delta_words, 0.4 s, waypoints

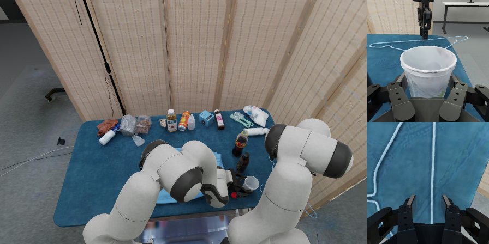R 617 1065 467, -1 100 1, 95 1 31, 40. L 350 1046 429, 93 36 6, 7 -1 -100, 61. Camera 1098, 0 76 65, 100 1 0

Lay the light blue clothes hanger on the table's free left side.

R right 4 down 22 away 1 tipright 1 open 1 L right 0 close 40
